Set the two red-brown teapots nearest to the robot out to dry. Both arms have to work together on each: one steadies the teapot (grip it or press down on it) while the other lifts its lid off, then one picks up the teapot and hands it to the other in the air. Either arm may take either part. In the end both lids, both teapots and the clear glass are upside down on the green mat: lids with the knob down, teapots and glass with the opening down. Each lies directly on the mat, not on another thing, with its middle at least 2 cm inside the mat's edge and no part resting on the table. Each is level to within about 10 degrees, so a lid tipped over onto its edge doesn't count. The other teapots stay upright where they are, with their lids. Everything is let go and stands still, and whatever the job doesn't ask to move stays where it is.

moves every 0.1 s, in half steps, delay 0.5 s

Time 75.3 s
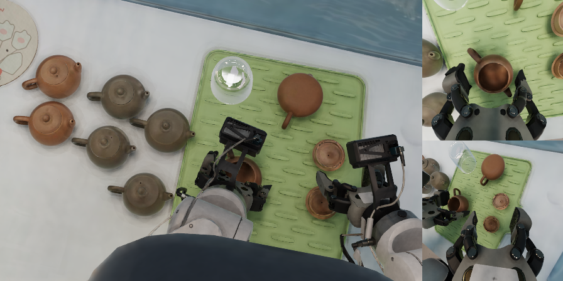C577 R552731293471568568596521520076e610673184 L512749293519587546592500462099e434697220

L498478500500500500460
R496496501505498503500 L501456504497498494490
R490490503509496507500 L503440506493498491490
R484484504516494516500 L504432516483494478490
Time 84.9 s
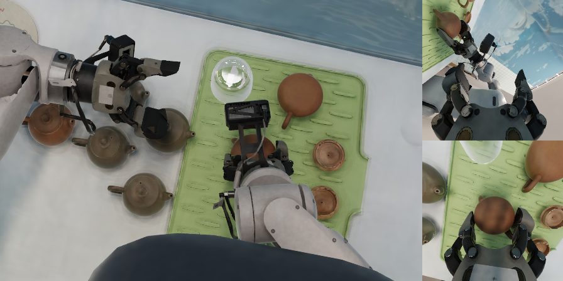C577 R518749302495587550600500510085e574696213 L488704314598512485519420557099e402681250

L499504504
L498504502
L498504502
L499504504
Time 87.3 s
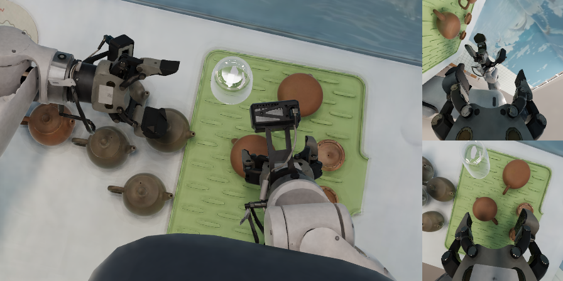C577 R529727301493576565600501510100e584694204 L488704314598512485519420557099e401680250

hold
hold
hold
hold
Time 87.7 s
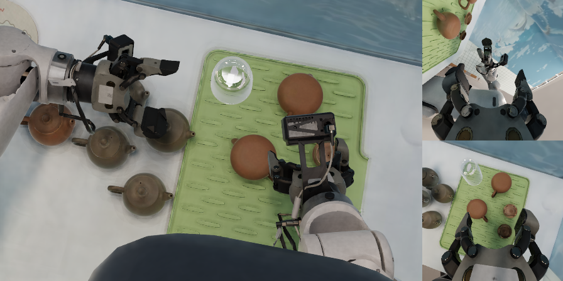C577 R536721299493569572600500510100e590692195 L488704314598512485519420557099e401680250

hold
hold
hold
hold
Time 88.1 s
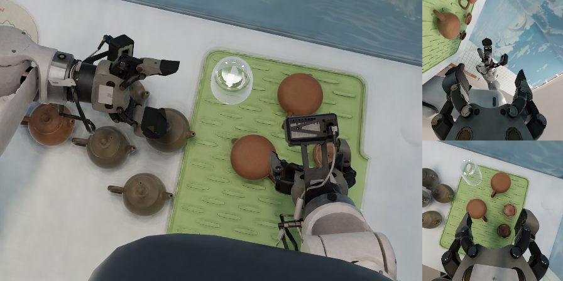C577 R536721299493569572600500510100e590692195 L488704314598512485519420557099e401680250

hold
hold
hold
hold
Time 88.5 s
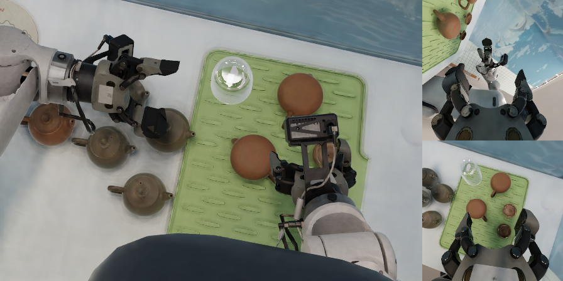C577 R536721299493569572600500510100e590692195 L488704314598512485519420557099e401680250

done
